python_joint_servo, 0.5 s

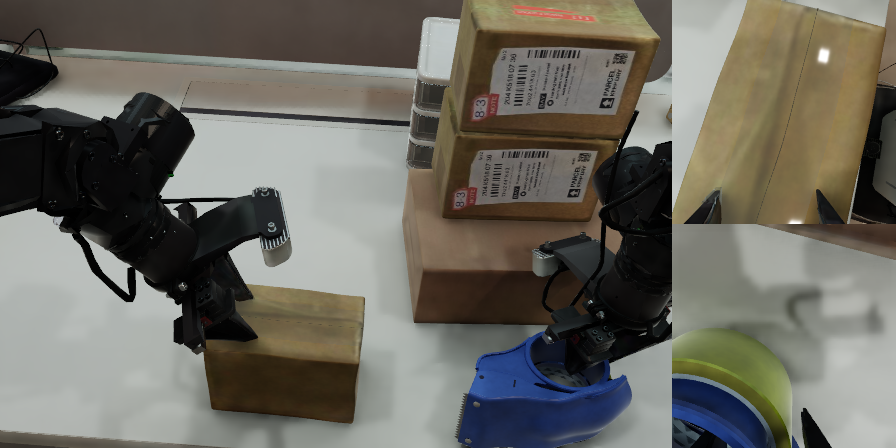R joints 8 100 71 -60 -5 -18, 307 -248 50, -2 7 -100, 40 -91 -7, 38. L joints -22 90 66 -44 27 49, 293 100 112, 11 -55 -83, -97 -23 2, 47. Camera -117 10 623, 73 1 -69, 5 -100 3
right.servo_j([0.143, 1.749, 1.234, -1.045, -0.083, -0.308])
right.gripper.move(0.038)
left.servo_j([-0.387, 1.562, 1.151, -0.766, 0.468, 0.861])
left.gripper.move(0.047)

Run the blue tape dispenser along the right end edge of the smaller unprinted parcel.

right.servo_j([0.196, 1.538, 1.233, -1.048, -0.143, -0.296])
right.gripper.move(0.020)
left.servo_j([-0.391, 1.585, 1.135, -0.796, 0.428, 0.849])
